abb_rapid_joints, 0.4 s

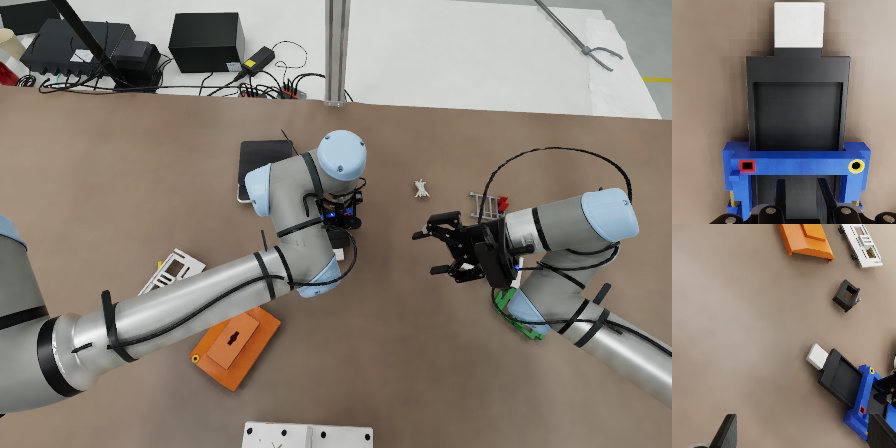R joints 46 -71 84 -13 134 -50, 447 -222 141, 1 71 -71, 65 53 54, 88. L joints -35 -157 -53 -104 -101 -255, 587 -27 56, 17 3 -99, -15 99 1, 25. Camera 255 -28 725, 40 -1 -92, 4 -100 3
T_ROB_R: MoveAbsJ [46.0,-71.5,83.9,-12.5,134.0,-50.3], vmax, fine, tool0;
T_ROB_R: g_MoveTo 87.6;
T_ROB_L: MoveAbsJ [-34.6,-156.5,-53.1,-103.7,-100.8,-254.9], vmax, fine, tool0;
T_ROB_L: g_MoveTo 24.5;

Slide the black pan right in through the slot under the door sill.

T_ROB_L: MoveAbsJ [-35.5,-158.7,-46.3,-108.3,-101.4,-254.2], vmax, fine, tool0;
T_ROB_L: g_MoveTo 24.4;
